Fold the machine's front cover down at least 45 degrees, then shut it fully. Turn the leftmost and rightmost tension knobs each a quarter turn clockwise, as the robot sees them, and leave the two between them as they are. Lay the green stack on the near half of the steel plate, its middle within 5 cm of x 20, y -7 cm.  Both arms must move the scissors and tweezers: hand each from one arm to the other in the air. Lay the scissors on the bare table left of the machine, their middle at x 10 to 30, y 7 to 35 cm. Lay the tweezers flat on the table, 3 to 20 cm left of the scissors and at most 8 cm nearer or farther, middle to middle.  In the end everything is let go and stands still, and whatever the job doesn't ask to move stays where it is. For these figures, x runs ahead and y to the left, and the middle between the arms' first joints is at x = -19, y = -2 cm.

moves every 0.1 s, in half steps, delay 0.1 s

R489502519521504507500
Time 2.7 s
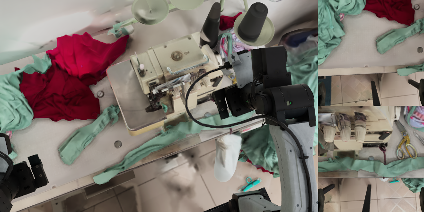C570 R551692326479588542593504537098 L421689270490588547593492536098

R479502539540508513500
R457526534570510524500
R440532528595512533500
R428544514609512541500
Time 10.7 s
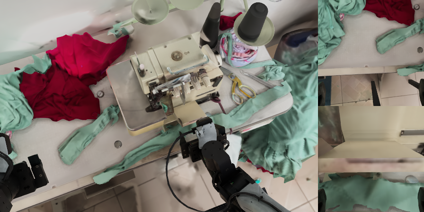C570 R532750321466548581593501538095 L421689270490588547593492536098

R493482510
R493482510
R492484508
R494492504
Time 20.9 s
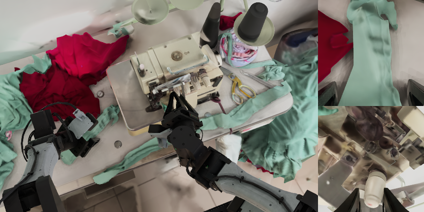C570 R510709336482526595433426508025 L438765316548578540571492430074

R499494502503500499495 L496508498498496504495
R499494502504500502495 L496506498497498503495
R502496501503500499494 L497506497497498501494
R502498501503500499494 L498506495496498500494
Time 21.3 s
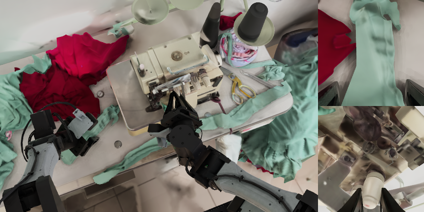C570 R510708336482526595433426508020 L438765316547578541572493431069

R502500501503500499494 L501506494496498500494
R502500501503500499495 L501506494496500500494
R502500501503500499495 L501506494496500500494
R502500501503500499507 L501506492496500500494
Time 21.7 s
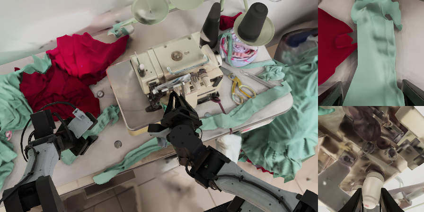C570 R510708336482526595433426508020 L438765317547578542572493431062

L501504494496500500494
L501504494497500501494
L500504496497500501494
L500504496497500501494
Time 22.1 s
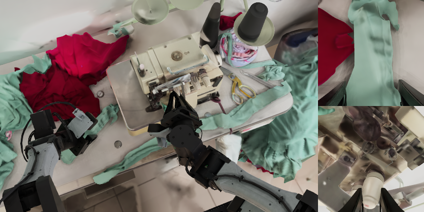C570 R510708336482526595433426508020 L438765317547578542572493431053

L500504496497500501494
L500504496497500501495
L500504496497500501495
R502500501500504515500 L496500489496502500507
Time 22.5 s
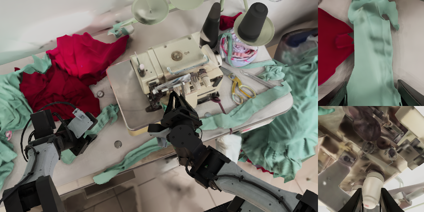C570 R510708336482526595433426508020 L438765317547578542572493431052

R502500501496508533500 L492498483
R502498501492514564500 L477486477495502498500
R500498500487520588500 L465476471493500497500
R500498500485522605500 L445440465493478495500
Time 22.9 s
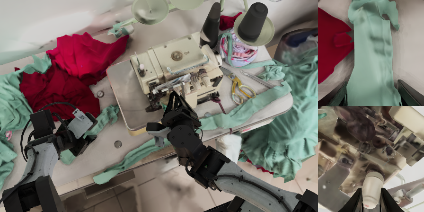C570 R511708336481526595445417512020 L437765315547578540571493430052

R502498501481524612500 L432404466496460494500
R502498501482524616500 L430358469503432497500
R500498500481524618500 L428320484514412504500
R502498501479524617500 L459310493520402504500
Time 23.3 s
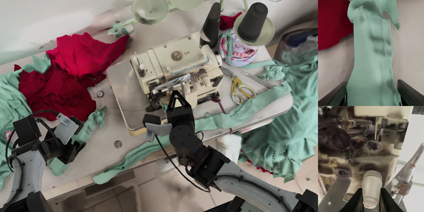C570 R513708336480524595492403523019 L429755306540581542584485448052

R502500501478524619500 L485320500523400503500
R502500501480524616500 L509354504520414500500
R502500501480522611500 L516378507520428500500
R502500501482518595500 L509408508518450499500
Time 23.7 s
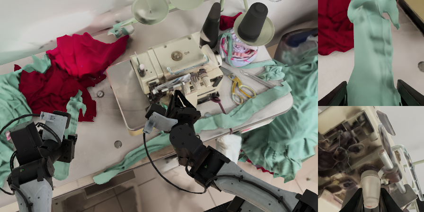C570 R515710336480522595545416529019 L432731302515579560599492486052

R502500501484516580500 L505422513520468500500
R500500500488510558500 L495432517522482501500
R500500500491506540500 L493434521523490503500
R500500500494502524500 L492434523523494503500
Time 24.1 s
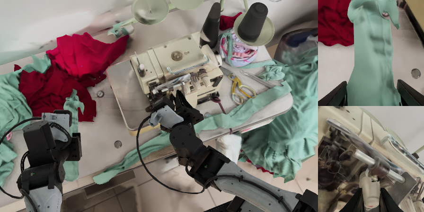C570 R516711336480521596573438528019 L435728300505580559600492502052

R500500500495500515500 L494432524524498504500
R500500500497500512500 L497432527524500504500
R500500500496500509500 L496430529526500505500
R500500500498498505500 L497436527524500504500
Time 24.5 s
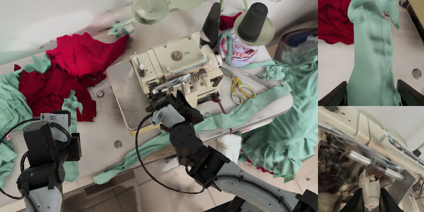C570 R516712336480520596577443528019 L435727300504580560600492504052

L497456521519500502500
L499480513511502500500
L501498507
L503502503
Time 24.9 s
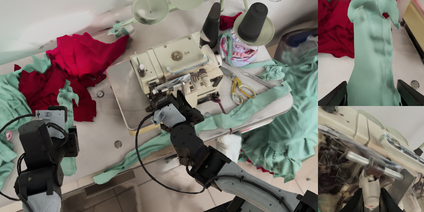C570 R516712336479521596579446529019 L434720303502574567600494504052

L502504501
L503506499
L501506498
L501506498
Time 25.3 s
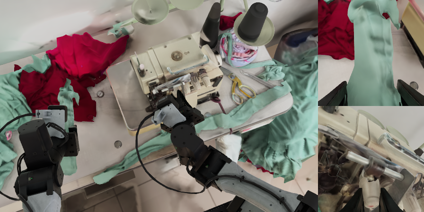C570 R516712336479521596579446529019 L435720304503573568600493503052

L499506497
L501506498
L501506498
L501506498
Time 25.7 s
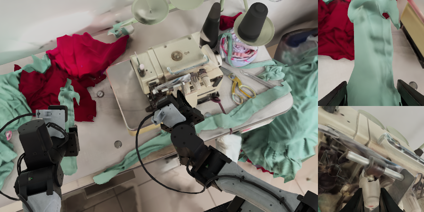C570 R516712336479521596578445529019 L435720304504573568600493503052

L499506497
L499506497
L501506498
L501506498
L501506498
L498506499
L499506497
L499506497
R500500500499500502514 L501506498
R500500500499500502508
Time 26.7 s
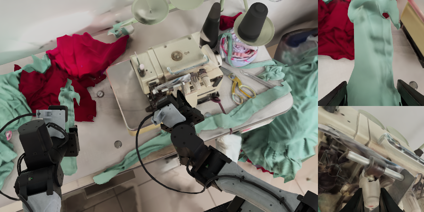C570 R516712336479521596578445529021 L435720304504573568600493503052

hold
R504496502
R502496501
R502496501
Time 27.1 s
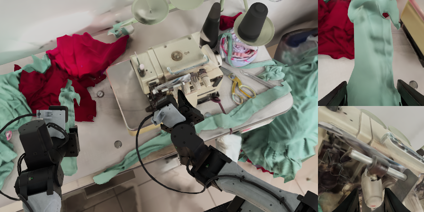C570 R516712336478522595578445531027 L435721304504573568600493503052

R502496501
R508498491500506500500 L505500504500492500500
R514500482499508497500 L511498509500484500500
R508494458501498494500 L536498522500476500500
R502490435500488489500 L560498533502470501500
R526490446518460475500 L576496540502468501500
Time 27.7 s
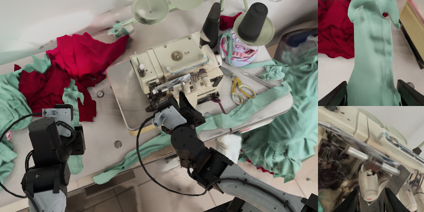C570 R517710333479521596578445529027 L440722305501575567600493506052

R554504467530436456500 L580488546506464501500
R595522502539440447508 L578476552508462501500
R597510518542442449508 L579470554510460502500
R543508526529452463505 L576476551508464501500
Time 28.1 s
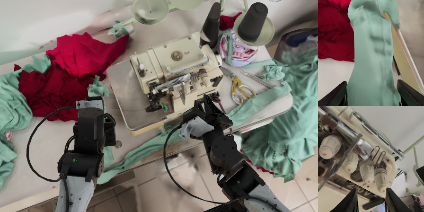C570 R537707333473512596567431527032 L459725311497576564599493513052

R500512530516462474500 L573490543506466501500
R459514519506464485500 L559510535500470500500
R458514510503474493500 L550524531496474500500
R468498499505480498500 L531528524496478500500
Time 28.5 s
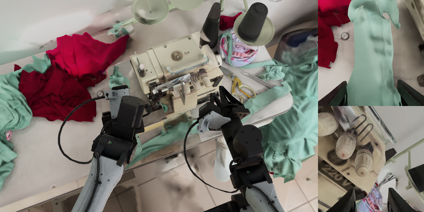C570 R543711340467513593555422531034 L475726318491576564597492522052

R476484494509484500500 L521526518496484500500
R479490493507486499500 L505518509497488501500
R481492494505488498500 L499510508499490502500
R481490498506488501500 L495504507501492503500
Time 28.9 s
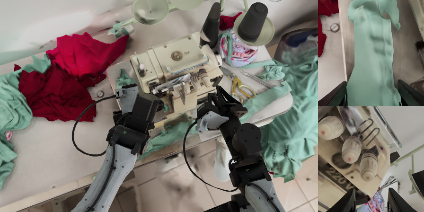C570 R542711340464513592554422531034 L480733320489580560596493527052

R481486503508490501500 L495504507501494503500
R479488513508490501500 L494504504501494503500
R478492521506492501500 L494506504500494504500
R478494521504492500500 L493506501498494504500
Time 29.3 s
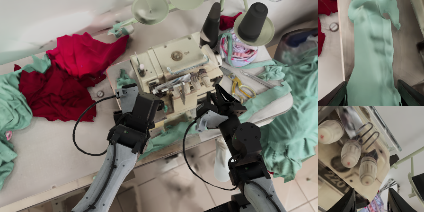C570 R541711341463512592554422531034 L480734321489579560596492528052

R477488518506492501500 L493504501498494504500
R481486513506494501500 L492504499498496504500
R482488512506494501500 L492504499498496504500
R484492506504494500500 L492504499498496504500
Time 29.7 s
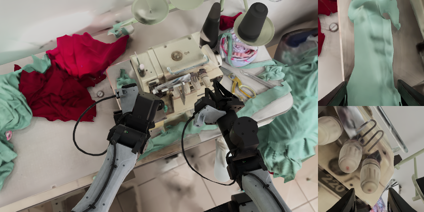C570 R540712344463512592553422532034 L480734321489579560596492528052

R483492504504492500500 L492504499498496504500
R484490502504492500500 L494504499498496504500
R485490500504492500500 L494504499
R485492500504494500495 L495504498
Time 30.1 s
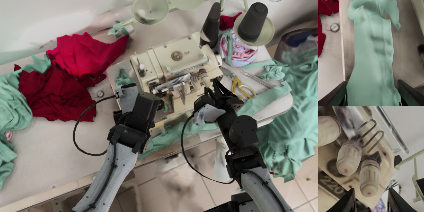C570 R540712345463512592553422532034 L480734321488579560595492530052

R486492498503494499495 L497504497
R486494498502494501494 L498504495
R490496498502494501494 L498504495
R492500499500496500494 L498504495
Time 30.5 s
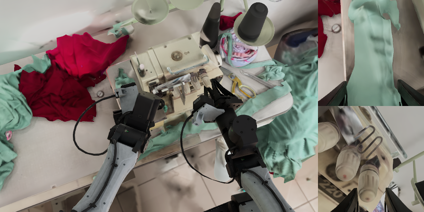C570 R539711345461510592553421531027 L480734322487579560595492530052

R496502498500498500494 L498504495
R498502499500500500494 L498504495
R500502500500500500494 L500504496
R500500500500500500494 L500504496
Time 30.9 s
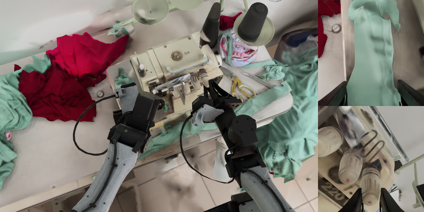C570 R538711345460510591552421532020 L479734322487579560595492530052

R502500501500500500494 L500504496
R502500501500500500495 L500504496
R502500501500500500507 L499504497
R502500501494502515500 L499504497
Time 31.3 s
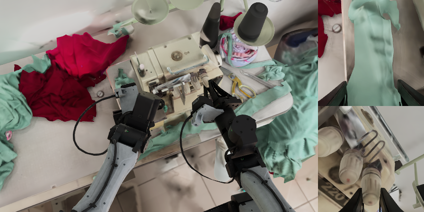C570 R538711345460511591552421532019 L479734322487579560595493530052

R502500501489504530500 L499504497
R502500501477506558500
R502500501467508580500
R502500501463510595500
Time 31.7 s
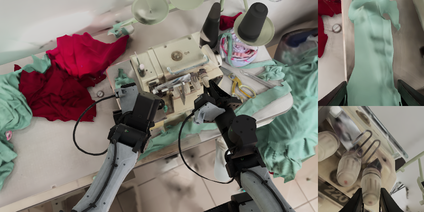C570 R538711345460510591560428535019 L479734322487579560595493530052

R502500501459510602500
R502500501458510606500
R502500501457512608500
R502498501457512608500
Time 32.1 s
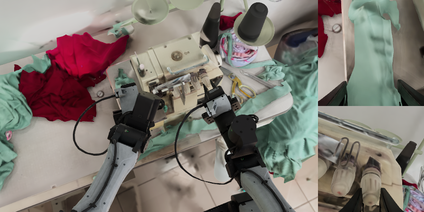C570 R538714345460509591588474541019 L479734322487579560595493530052

R504498502458512606500
R504498502459512602500
R504498502461512599500
R504498502468510584500
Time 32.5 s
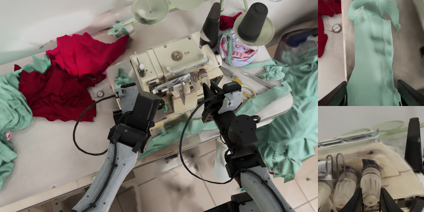C570 R537717344461508592590526536019 L479734322487579560595493530052

R504498502471508570500
R504498502481506548500
R504500502488506532500
R505500502492506518500
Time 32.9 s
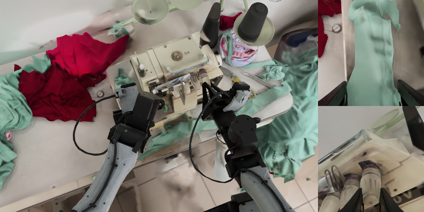C570 R535718343462508592579555528019 L479734322487579560595493530052

R505498502495504511500
R504500502498504505500
R504500502
R504500502
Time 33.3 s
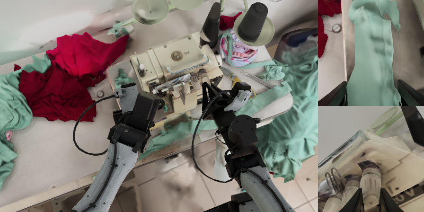C570 R535718343462508592575561526019 L479734322487579560595493530052

hold
hold
hold
R504500502500502500519 L501502498500500500517
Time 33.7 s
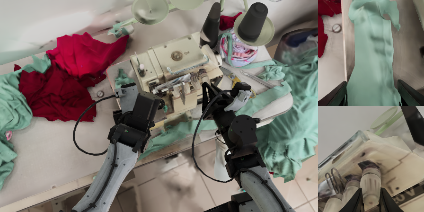C570 R535718343462508592574562525019 L479734322487579560595493530052

R504498502500502500518 L501502498500500500517
R504500502500502500511 L503502499498502499511
L507504499
L507504499
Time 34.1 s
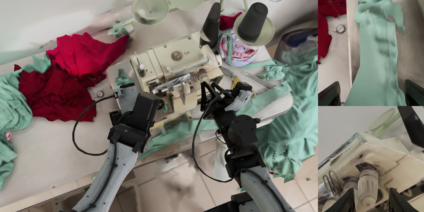C570 R536718344464508593575562524036 L478734321484578560595495532068

L509504500
R501510487495498498500 L508498491496502498500
R504520476491496496500 L506492481
R515530450488492484500 L510468467495500498500
R526542426486488472500 L513446451494500499500
R548574451476480435500 L521424426495504498500
R562610488466474402500 L528402416502508496500
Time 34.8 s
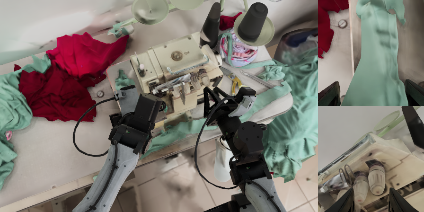C570 R538714337461507592577557529036 L479733317483581556595498532068

R579628515454462386500 L538392429511528490500
R584624513448446385500 L547390448520544480500
R604592502455430397495 L546408470522562479495
R615566498461418411495 L552424490524576480495
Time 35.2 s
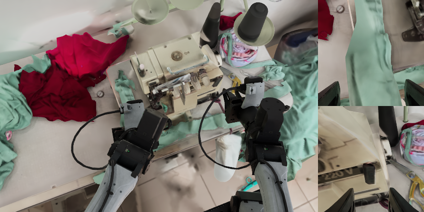C570 R557725343466544583594518529035 L482724303492584554598498518067

R626556501466414428494 L551434503528584482494
R627556503468412444500 L550430511532586481494
R624570506468414458494 L549422513538588482494
R616578509471418467495 L552414512545590483494
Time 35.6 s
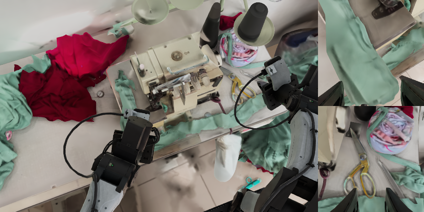C570 R585728354466569564582489556028 L483724299515585550598493482059

R585602515471426476500 L550412511549590482494
R567620523470436485500 L549410508553590484494
R522624514468452493500 L546408509557588484494
R492620508468468499500 L543406506560588483494
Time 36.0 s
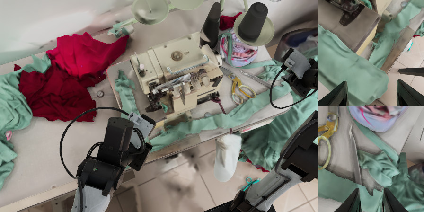C570 R604739365462580547561483577025 L483723299536581546586491449052

R468586488472480505500 L538402503565586481495
R454558484477486507500 L532398501568586480500
R464532478481492509500 L527396499572580479500
R476522474483496508500 L523396497573576478500
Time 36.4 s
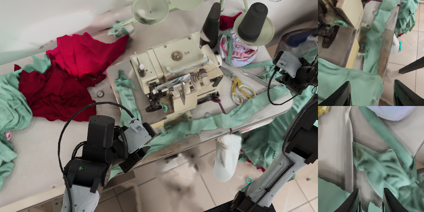C570 R603754371460584536550488586025 L483720300559571538557496418046

R482520472483498508500 L518402499569564478500
R482522470483498510500 L514410502563554480500
R481522470483498510500 L511422505551538483500
R481522470483498510500 L509432510541526485500
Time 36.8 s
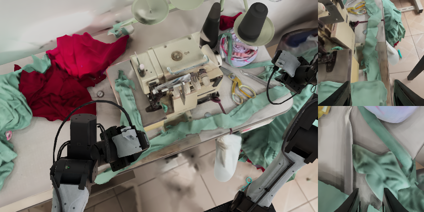C570 R603753371460585535550488586025 L483716301573559533535510407046

R482520470485498509500 L510438511533516488500
R486514477489498506500 L510442511529512489500
R489508484493498506500 L510442513528508491500
R492506488495498502500 L510444513526508490500
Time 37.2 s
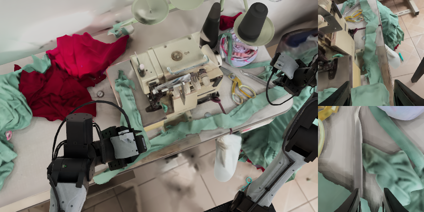C570 R602756369457585531549493587025 L483715301576556532529514405046

R494506493 L507444514526506492500
R497504497 L507444514526506492500
R498504499 L505448513523504493500
L504454511519502495500
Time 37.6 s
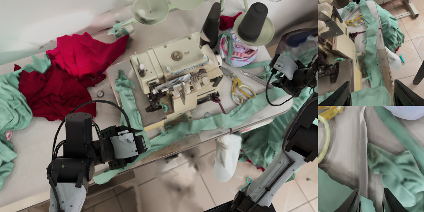C570 R601756368456585529549495587025 L484714302578554532528516405046

L503460508517502496500
L502470505512500499500
L500486504
hold
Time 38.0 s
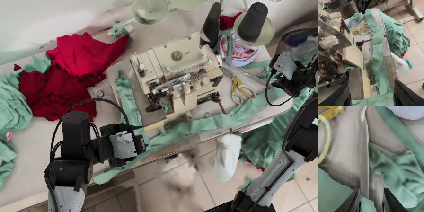C570 R601756367456585528549496587025 L484708303580549535527524407046

L498506499
L498506499
L498506499
L498506499
L498506499
L498506499
L498506499
L498506499
L498506499
L498506499
L498504499
L500504500
L499504502
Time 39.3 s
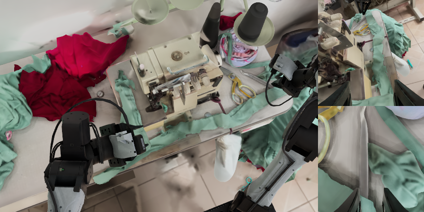C570 R601757367456585529549496587025 L484707303580549535527524407046

R497504501499502502500
R497508503
R488518501497506503500
R481526503494506504500
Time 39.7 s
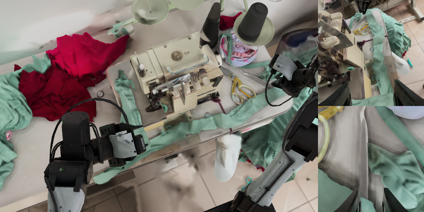C570 R601757368456585529549496587025 L484708303580549536527524407046

R480528500493506506500
R484528502493506506500
R492524499493506506500
R496518498494504504500
